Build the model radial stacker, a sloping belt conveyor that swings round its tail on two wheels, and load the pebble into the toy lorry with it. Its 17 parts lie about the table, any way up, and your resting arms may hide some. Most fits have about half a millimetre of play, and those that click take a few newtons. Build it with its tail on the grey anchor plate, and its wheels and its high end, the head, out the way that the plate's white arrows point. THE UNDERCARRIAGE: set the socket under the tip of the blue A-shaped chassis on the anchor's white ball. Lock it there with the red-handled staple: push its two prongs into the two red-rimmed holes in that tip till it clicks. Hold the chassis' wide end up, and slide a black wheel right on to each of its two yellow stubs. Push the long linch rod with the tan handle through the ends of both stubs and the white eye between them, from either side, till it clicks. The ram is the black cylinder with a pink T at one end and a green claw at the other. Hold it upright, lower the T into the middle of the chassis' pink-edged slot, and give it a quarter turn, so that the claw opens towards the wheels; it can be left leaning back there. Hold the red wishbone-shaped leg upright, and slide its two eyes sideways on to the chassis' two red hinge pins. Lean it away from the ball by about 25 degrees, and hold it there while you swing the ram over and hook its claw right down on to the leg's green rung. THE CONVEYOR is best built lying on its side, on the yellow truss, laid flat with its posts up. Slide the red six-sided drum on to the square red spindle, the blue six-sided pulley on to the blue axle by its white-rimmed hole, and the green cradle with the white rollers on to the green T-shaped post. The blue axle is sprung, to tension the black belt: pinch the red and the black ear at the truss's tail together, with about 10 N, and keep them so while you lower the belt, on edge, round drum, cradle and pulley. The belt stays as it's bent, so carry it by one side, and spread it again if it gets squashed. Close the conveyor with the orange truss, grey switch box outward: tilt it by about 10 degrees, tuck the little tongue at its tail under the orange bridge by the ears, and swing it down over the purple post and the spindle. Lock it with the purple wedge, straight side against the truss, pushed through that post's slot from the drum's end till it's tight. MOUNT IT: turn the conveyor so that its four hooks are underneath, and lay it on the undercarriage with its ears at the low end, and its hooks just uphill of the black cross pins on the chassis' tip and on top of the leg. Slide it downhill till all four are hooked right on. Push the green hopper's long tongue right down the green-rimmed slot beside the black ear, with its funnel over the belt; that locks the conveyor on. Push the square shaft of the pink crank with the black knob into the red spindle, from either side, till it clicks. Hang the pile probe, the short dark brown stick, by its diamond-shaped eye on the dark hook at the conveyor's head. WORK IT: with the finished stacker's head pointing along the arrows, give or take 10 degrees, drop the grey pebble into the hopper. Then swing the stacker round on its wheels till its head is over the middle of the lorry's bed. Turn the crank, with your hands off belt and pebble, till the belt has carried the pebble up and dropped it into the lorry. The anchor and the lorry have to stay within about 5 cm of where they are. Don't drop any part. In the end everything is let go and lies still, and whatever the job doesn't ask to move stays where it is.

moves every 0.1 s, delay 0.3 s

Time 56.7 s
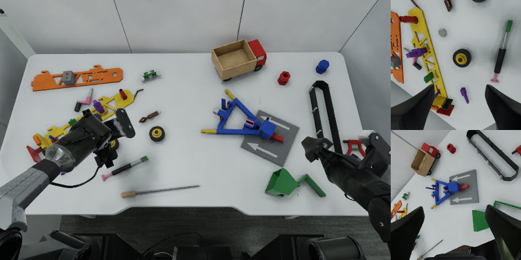C566 R568650301486572568575553460090 L429679322474593526537535414075

R500497500 L503515508490520512500
R500497500 L502515508490521512500
R499496501 L502516507489521512500
R499497501 L502516507489521512500
